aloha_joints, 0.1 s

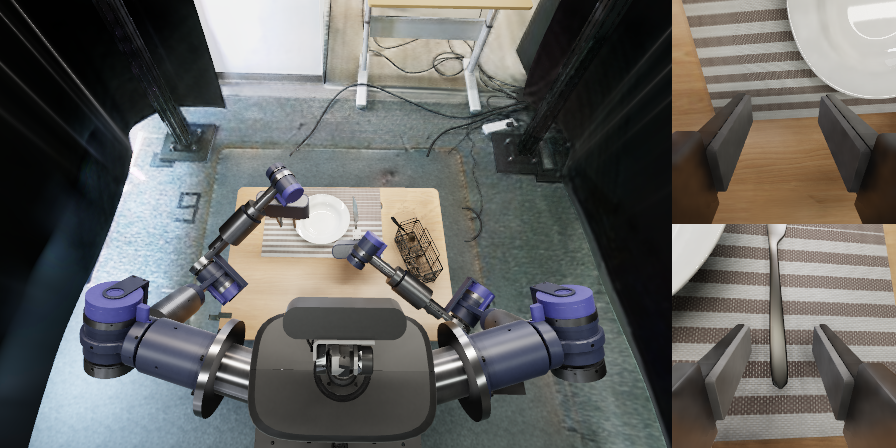R joints 123 -95 -127 -81 -13 90 49, 461 -69 27, 58 -8 -81, 0 -100 9, 38. L joints 45 94 -58 -82 -24 120 -50, 477 176 133, 0 0 -100, -9 -100 0, 40. Camera -130 15 1315, 46 0 -89, 1 -100 1
[0.782, 1.633, -1.019, -1.431, -0.422, 2.097, -0.866, 0.44, 2.142, -1.652, -2.222, -1.414, -0.235, 1.572, 0.862, 0.42]

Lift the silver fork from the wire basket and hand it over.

[0.782, 1.633, -1.019, -1.431, -0.422, 2.097, -0.866, 0.44, 2.162, -1.650, -2.207, -1.494, -0.214, 1.666, 0.778, 0.43]
